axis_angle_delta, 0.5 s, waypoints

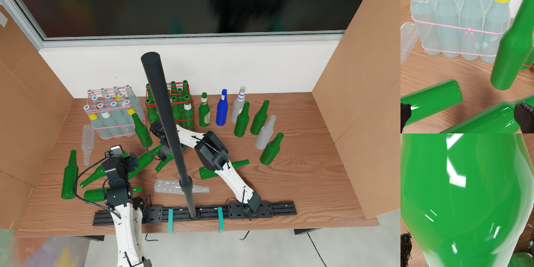R 345 103 46, 24 -3 -97, 59 80 12, 91. L 215 319 212, 86 28 -43, 30 -95 -1, 90. Camera -200 -23 1008, 55 -1 -84, -4 -100 -1

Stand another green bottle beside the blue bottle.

right position: 0.2 0.0 -1.2; rotation: -0.68 -0.68 0.28 0.3; gripper: 9.1
left rotation: -0.34 0.86 0.38 0.1; gripper: 9.1
